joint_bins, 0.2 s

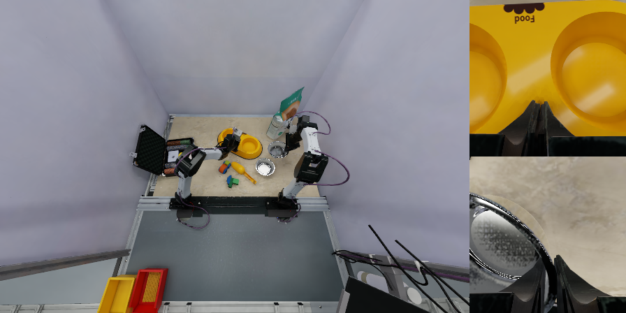R joints -13 99 87 -67 -13 -13, 324 -350 145, 23 18 -96, 3 -98 -17, 8. L joints -40 117 66 25 -6 -3, 428 -32 63, 75 -49 -43, -54 -84 1, 0. Camera -175 -3 959, 48 0 -88, 0 -100 0

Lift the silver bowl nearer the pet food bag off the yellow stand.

111 146 131 138 122 124 0 128 128 129 126 129 128 0
